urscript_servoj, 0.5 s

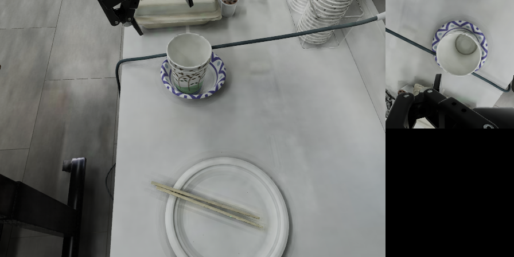R joints 21 0 -7 -138 9 155 -104, 540 143 224, 25 12 -96, -90 -32 -28, 88. Camera 545 -219 539, 6 45 -89, 100 -9 2
servoj([0.3690, 0.0072, -0.1153, -2.4135, 0.1517, 2.7137, -1.8134])
rq_move(0)

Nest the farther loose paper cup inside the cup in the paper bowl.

servoj([0.3630, -0.0231, -0.1149, -2.4433, 0.1403, 2.7001, -1.7992])
